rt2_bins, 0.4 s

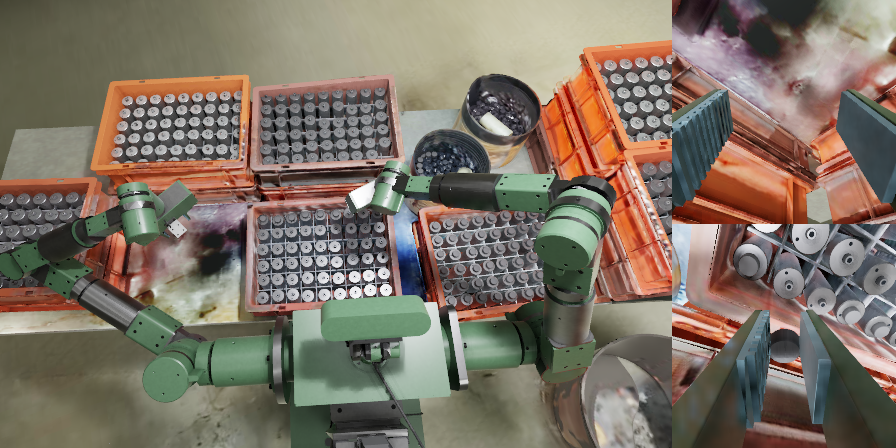R 390 -53 190, 21 11 -97, -42 91 1, 16. L 334 441 240, 16 14 -98, -68 74 0, 59. Camera -24 52 1128, 35 -1 -94, -6 -100 -1

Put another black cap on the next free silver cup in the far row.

0 126 158 93 127 127 126 255 128 128 128 128 128 128 78
